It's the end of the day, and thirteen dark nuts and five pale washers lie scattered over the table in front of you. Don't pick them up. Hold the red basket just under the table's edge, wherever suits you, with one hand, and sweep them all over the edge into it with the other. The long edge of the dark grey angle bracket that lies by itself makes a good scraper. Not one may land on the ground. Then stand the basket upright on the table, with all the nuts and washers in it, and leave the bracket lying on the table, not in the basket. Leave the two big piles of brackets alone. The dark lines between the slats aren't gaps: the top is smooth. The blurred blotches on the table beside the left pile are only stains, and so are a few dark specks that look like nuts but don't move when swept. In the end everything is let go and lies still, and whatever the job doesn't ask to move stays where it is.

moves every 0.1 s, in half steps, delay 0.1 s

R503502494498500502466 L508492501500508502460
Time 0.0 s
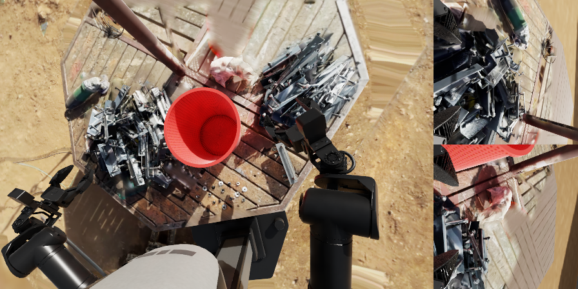C575 R508660289462557572588499547092e525613157 L320665242514560579599499483092e378620139

R503504488498500504466 L516484504502516504460
R507506477495502506471e528480481 L525474507503526508463
R509508469495502508486e537474476 L533468508503532512480e446472462
R514512465493500505500 L538466506501536512494e438468461
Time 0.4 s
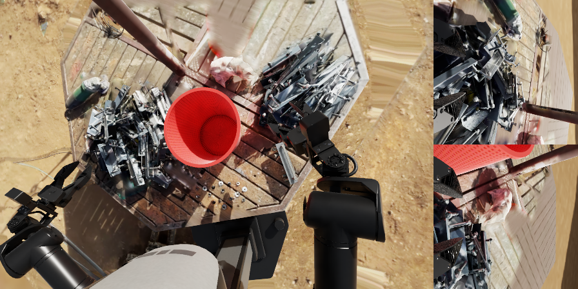C575 R508661285460558571588504547059e528611155 L325660244523559577595505468052e374618137

R512512467493502505500 L538470502498538514500
R512512467493502507500e527474477 L540466506503538512500
R510510467493502507500e535470478 L537466508503536512500
R516514466493502505500 L537466508503536512500
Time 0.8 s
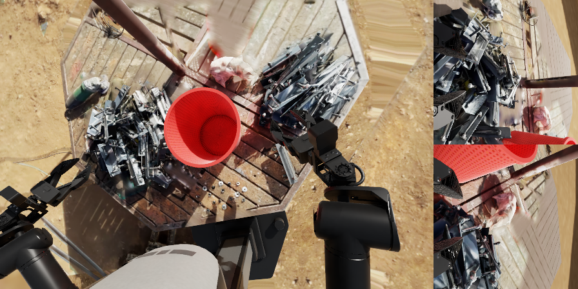C575 R510663279458559569589511545059e532607151 L333653245537562569582513444051e364613134

R512512465493502507500 L537466508503538512500
R514512465493502507500e522474480 L539466508503538512500
R514512467493502507500e530470481 L539468510503536512500
R516516464491502505500 L543472511503536512500
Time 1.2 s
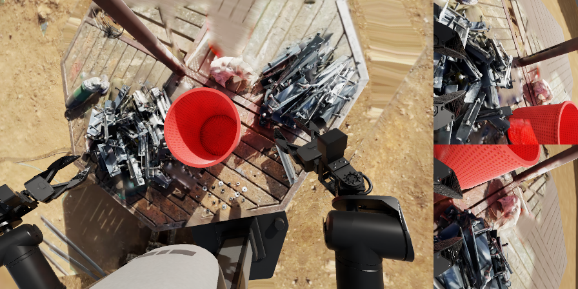C575 R512664272455559567588517544059e535603147 L341647246549564559563520425051e356610136

R514514465493502505500 L543474511503536512500
R512512467493502507500 L547478511503536512500
R512514465493504507500e522472484 L551482512503538512500
R514514467493504507500e528468487 L555488512503538510500e453474523
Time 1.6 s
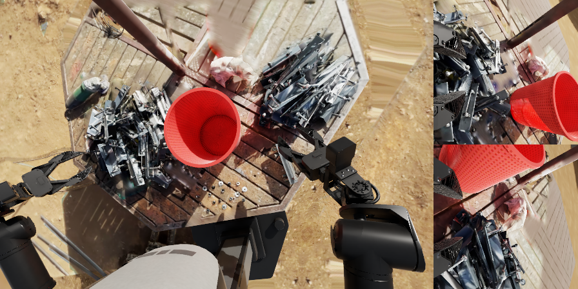C575 R514666267453559566588524541059e538599144 L350643247557568546540526412051e349607140

R512520463491500507500 L557492514503536510500e451470527
R510518467491502507500 L559500513501536512500
R511516469493502507500 L563500513503538512500
R511518469493502507500e515478492 L563502513503538512500
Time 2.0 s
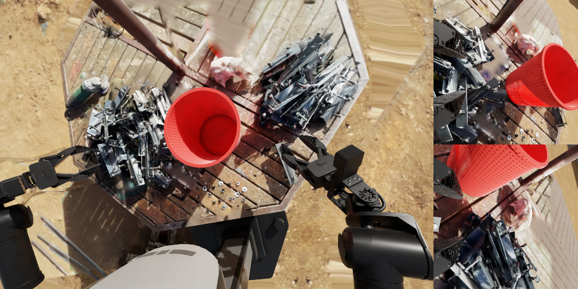C575 R516669260450560563587530540059e541595142 L362642250562572532514530406051e341603146

R513522469493504507500e521476494 L561502513503538512500e464478548
R511524469493502507500 L561502513503538512500e464474552
R507526469491502507500 L561502513503538512500
R507524473493502507500 L563502513503536512500
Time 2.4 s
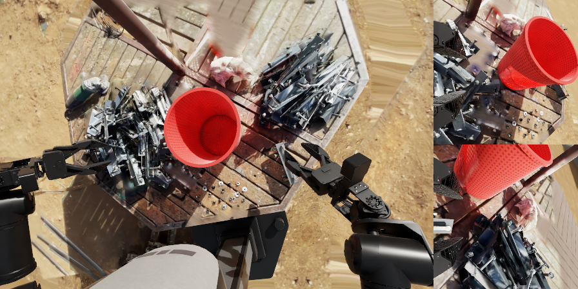C575 R518673255449560561586536536059e543592141 L374642252562577517486532406051e337600157

R507524473493502507500 L563502515503536512500
R509528473493502507500e514490502 L565500515503538512500e490486571
R507528475493502507500e515490506 L565500515503538510500e492482574
R507532475491502507500 L559500513503538512500
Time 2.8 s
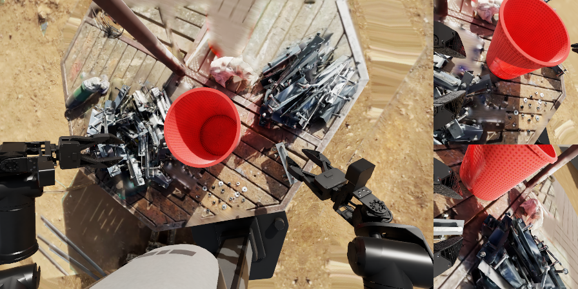C575 R520678250446560559584542534059e544591141 L386642255558582503460531414051e337600170

R505530476493502507500 L561502513503536512500
R506528481495502508500 L567500515503536510500
R504528482495502508500 L566500517503536510500e515482582
R504530482495502508500 L565500517503538510500e513474584
